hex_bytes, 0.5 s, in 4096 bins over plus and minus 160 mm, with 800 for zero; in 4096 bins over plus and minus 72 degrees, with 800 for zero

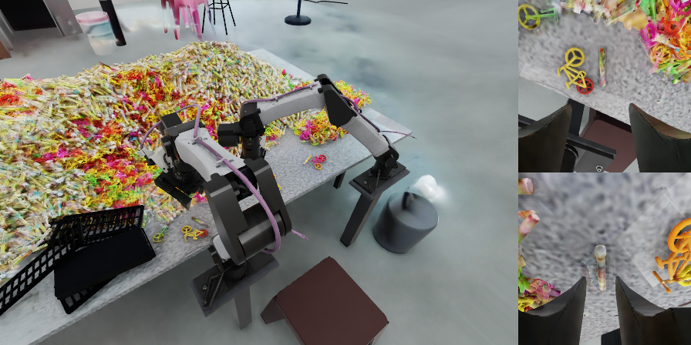R -28 660 603, 3 99 10, 98 -1 -19, 29. L -188 557 436, -33 93 17, 46 0 89, 59. Camera 686, 0 72 69, 100 0 0

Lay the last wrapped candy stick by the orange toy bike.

7F58068787FD801800AAA800800800800800800500
